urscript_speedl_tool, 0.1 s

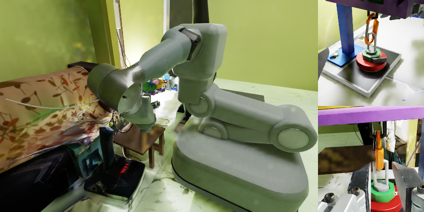R -46 455 1091, -51 4 -86, -86 -1 51, 23. L -70 424 890, -2 14 99, 100 -2 2, 101. Camera 567, 0 46 89, 100 1 0

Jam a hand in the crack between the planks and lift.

speedl(in_tool([0.026, -0.080, -0.102, -0.01, -0.43, 0.05]), a=5) # right
rq_move(255) # right
speedl(in_tool([0.000, 0.000, 0.000, 0.00, 0.00, 0.00]), a=5) # left
rq_move(0) # left
